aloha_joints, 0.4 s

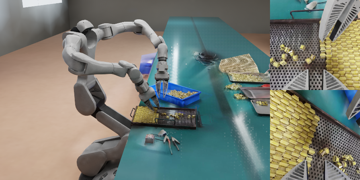R joints -4 -65 -100 -125 2 -20 40, 509 -47 79, 31 45 -84, 73 45 51, 29. L joints -20 59 118 -110 -60 32 -33, 518 73 120, 14 -52 -84, -98 -19 -4, 23. Camera 949 -1673 815, -32 88 -34, 94 34 0
[-0.344, 1.034, 2.054, -1.916, -1.051, 0.555, -0.582, 0.19, -0.077, -1.126, -1.739, -2.185, 0.041, -0.349, 0.706, 0.24]

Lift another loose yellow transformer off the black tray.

[-0.329, 1.133, 2.046, -1.943, -1.019, 0.503, -0.612, 0.20, 0.043, -0.635, -1.735, -1.627, -0.157, 0.135, 1.134, 0.25]
